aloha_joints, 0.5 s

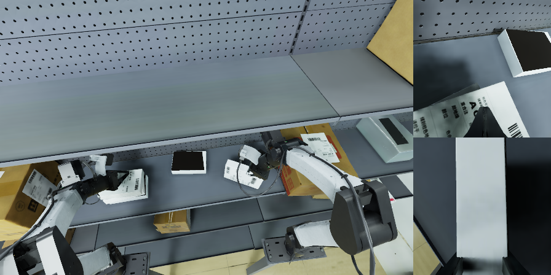R joints 10 79 53 -47 -20 -46, 271 -202 103, 21 39 -90, 87 -50 -1, 26. L joints 21 72 36 -21 48 15, 304 292 123, 62 -56 -55, -35 -83 44, 0. Camera -96 -7 807, 62 -4 -78, -10 -99 -2
[0.364, 1.254, 0.636, -0.358, 0.838, 0.270, 0.00, 0.176, 1.383, 0.926, -0.812, -0.348, -0.810, 0.27]

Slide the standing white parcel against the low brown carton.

[0.626, 1.406, 0.785, -0.605, 1.007, 0.739, 0.00, 0.156, 1.297, 0.873, -0.711, -0.212, -0.623, 0.00]
